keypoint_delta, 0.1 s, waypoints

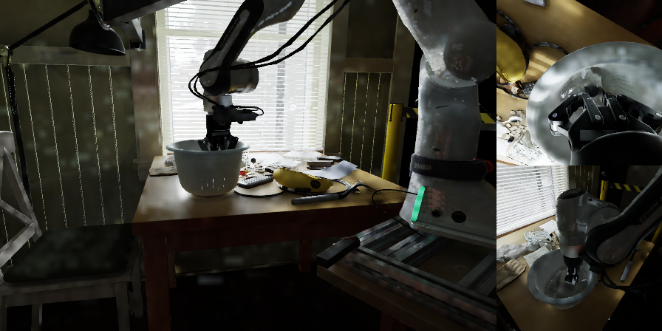R -89 223 980, 2 100 0, -80 1 -60, 30. Camera 322, 0 22 98, 100 -1 0

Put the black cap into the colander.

R488556509472501483519500517
